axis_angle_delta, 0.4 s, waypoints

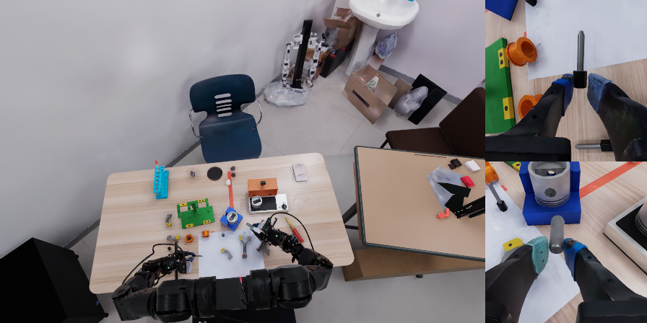R 283 -91 64, 56 72 -40, 78 -62 -3, 13. L 190 191 42, 30 -70 -65, -85 10 -51, 12. Camera -42 -37 1251, 50 -3 -87, -11 -99 -2

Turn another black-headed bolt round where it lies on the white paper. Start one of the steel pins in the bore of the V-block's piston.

right position: 1.0 2.6 -1.1; rotation: 0.66 -0.72 0.23 9.3; gripper: 0.0
left position: 1.0 0.0 0.1; rotation: 0.32 0.01 -0.95 16.5; gripper: 0.0
